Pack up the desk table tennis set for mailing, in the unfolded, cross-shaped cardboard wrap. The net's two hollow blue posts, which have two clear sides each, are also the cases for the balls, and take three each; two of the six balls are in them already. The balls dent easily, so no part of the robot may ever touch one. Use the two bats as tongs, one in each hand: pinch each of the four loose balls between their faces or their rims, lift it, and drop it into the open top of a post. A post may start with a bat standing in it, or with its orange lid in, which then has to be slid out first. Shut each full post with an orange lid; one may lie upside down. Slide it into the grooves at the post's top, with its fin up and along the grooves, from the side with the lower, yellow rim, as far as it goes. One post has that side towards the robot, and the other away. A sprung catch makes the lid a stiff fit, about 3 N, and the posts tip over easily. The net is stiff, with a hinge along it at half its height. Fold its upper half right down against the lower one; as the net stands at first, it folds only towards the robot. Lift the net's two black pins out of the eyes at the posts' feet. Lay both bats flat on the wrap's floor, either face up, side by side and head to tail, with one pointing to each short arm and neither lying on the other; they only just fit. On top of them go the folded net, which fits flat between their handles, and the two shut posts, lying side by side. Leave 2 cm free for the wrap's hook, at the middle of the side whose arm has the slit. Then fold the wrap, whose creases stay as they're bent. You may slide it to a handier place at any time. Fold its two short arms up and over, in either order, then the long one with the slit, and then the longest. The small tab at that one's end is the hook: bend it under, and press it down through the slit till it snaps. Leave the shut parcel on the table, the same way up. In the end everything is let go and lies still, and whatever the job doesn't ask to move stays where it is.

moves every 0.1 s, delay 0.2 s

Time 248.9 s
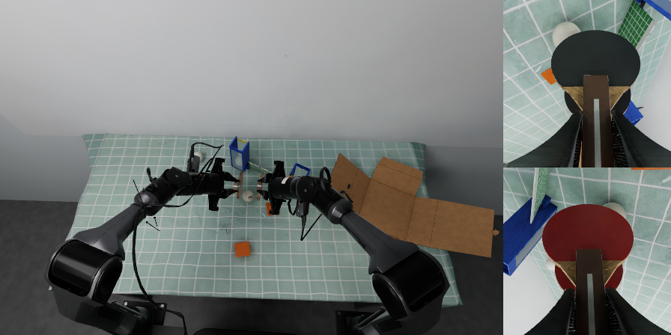C560 R508689341449575542489543410022 L490690342562572530512453587022

R498500500
hold
hold
hold
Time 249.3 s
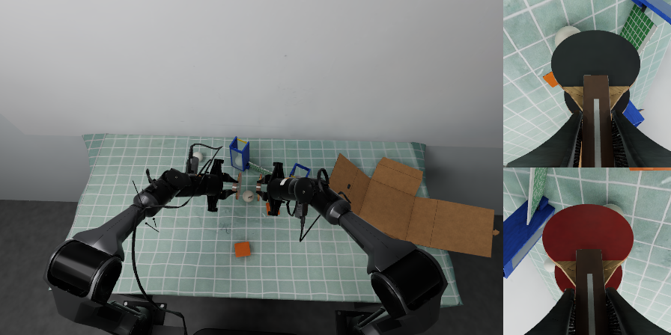C560 R508690341449575542489543410022 L490690342562572531512453587022

hold
hold
hold
hold
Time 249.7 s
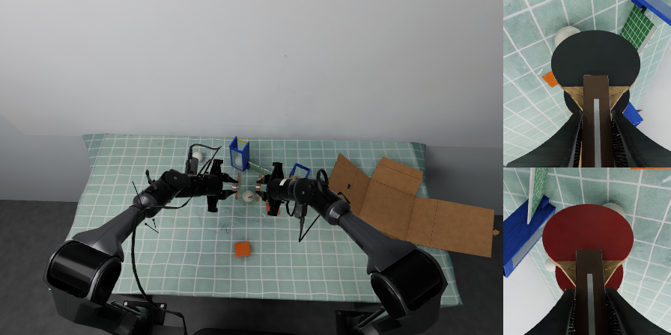C560 R507690341449575543489543411022 L489690342562572532510453588022

R500509500 L500510500
R500517501499500499490 L500518500
R500522501 L500523500499500501490
R500522501 L500524500
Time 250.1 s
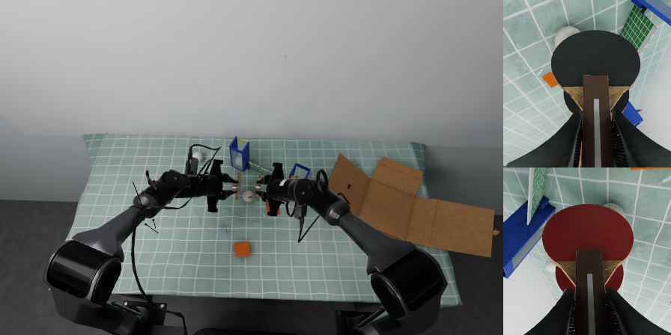C560 R507691341449575543488543411022 L489691342562572532510452587022

R500515500 L500518500
R497511501 L503514500
R495508501 L505513500
R494508501 L506513499
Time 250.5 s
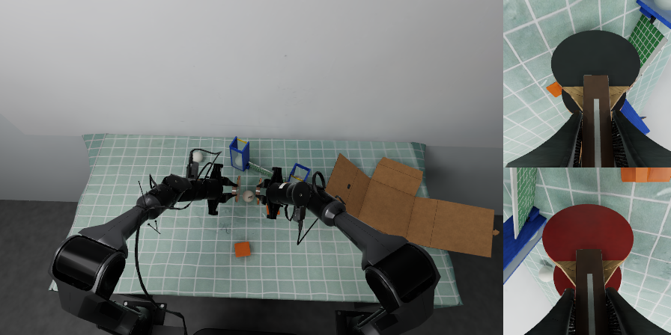C560 R507697341450575542488542410022 L489696342561572532510452587022

R494508500 L507513498
R493505501 L509510497
R492503501 L510507497
R493501501 L509506497
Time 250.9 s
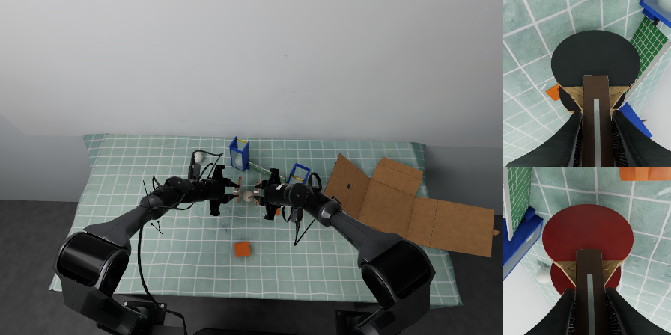C560 R506700341450575542488542410022 L490699343561572533509452587022

R495499502 L506505498
R497499503 L504504500
R498499503 L503504500
R498499503 L503504500
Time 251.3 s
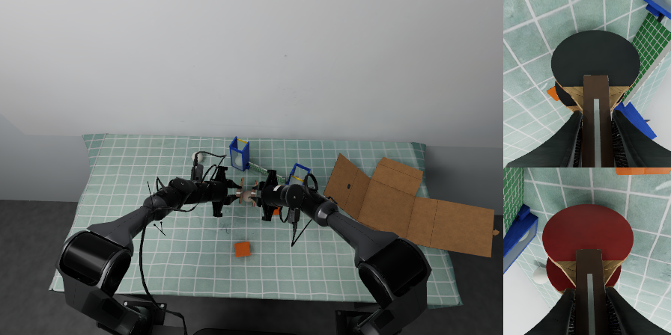C560 R504701341449576542488542410022 L492699342561572533510452587022

R499498503 L503503500
R499498503 L502502500
R499498502 L502500500
L503499500
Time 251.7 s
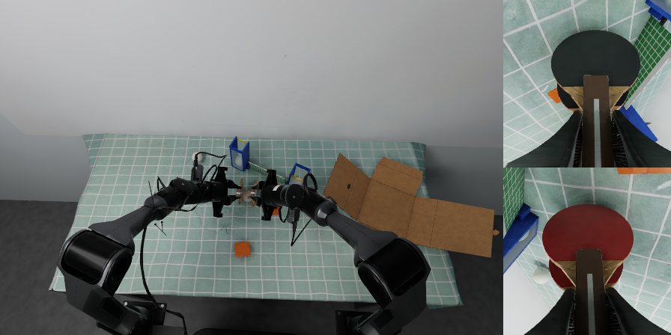C560 R504700341450575542488542410022 L492700342560573533510453588022

L503499499
L502499499
L502499499
L502499499
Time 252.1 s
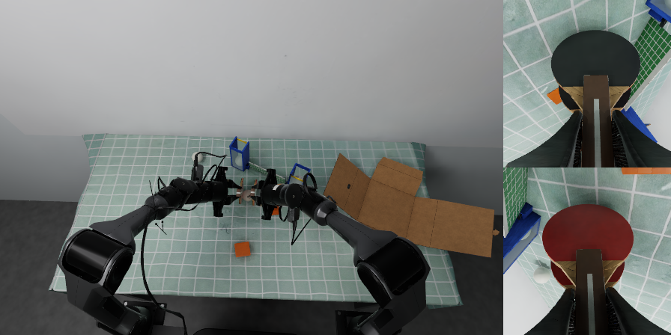C560 R504700341450575542489543410022 L492701343560573533509453588022

L502499499
L501499498
L501500498
L501500498
L501500498
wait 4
R500494499 L501494499
R500488499 L501488499
R499477499 L501477498
R500467499 L501466499
R500454499502500501490 L500454500502500499490
R500446498 L500447499
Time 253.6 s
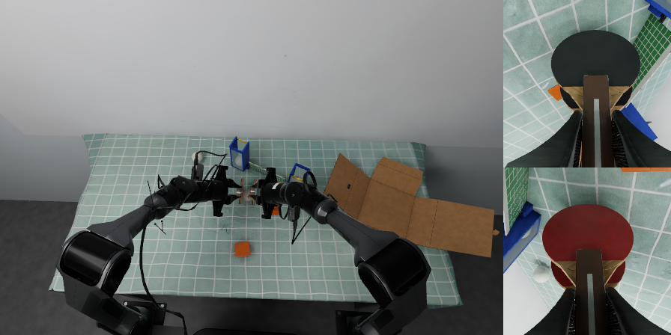C560 R504698341450576541490542410022 L492698342560574532510454588022

R501442498503501501490 L502443499
R502440498503501501490 L502442499501499499490
R511443500503501502490 L511445501
R519446502503500502490 L519449503501499499490
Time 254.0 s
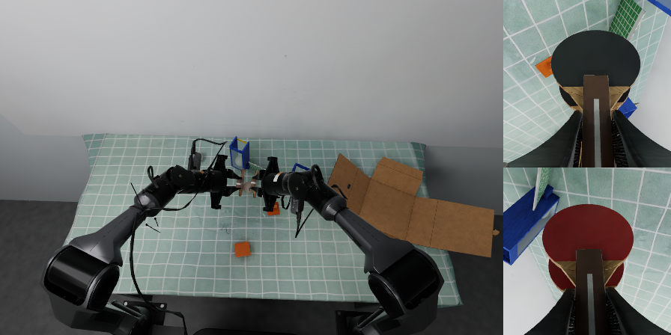C560 R504683341451577541490543410022 L493682342560573532512452587022

R530454505503500501490 L531456505
R537460507503500501490 L538462508502498498490
R540470507503500501490 L542474511502497498490
R540478507503499502490 L542482514502497498490
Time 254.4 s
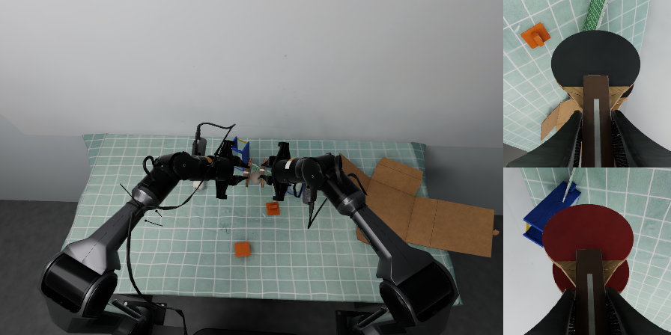C560 R512667343452576543490544411022 L500666342561573531514451586022

R530484505503499502490 L532488513501497499490
R530488505503499502490 L533492514502497498490
R532491505502499502490 L535494515502497498490
R529493504 L532494515503497498490
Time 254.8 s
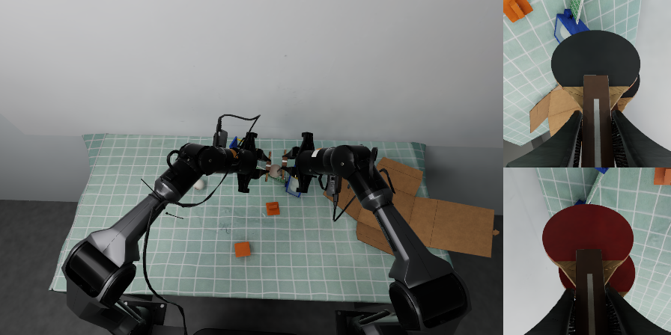C560 R525662345452576544489545411022 L513661343560573531514452587022

R526497504 L530497514503497498490
R522500503 L525499514503497498490
R520502502 L523500514503497497490
R517504501501499501490 L520499513503497497490
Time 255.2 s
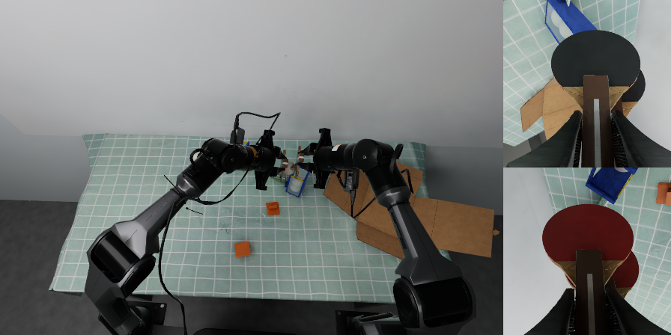C560 R535661348452575545489546412022 L523662345560574532514452587022

R513505500 L516498512503497497490
R509505499 L513498512503497497490
R507506499 L510498512503498497490
R506506498 L508499511503498497490
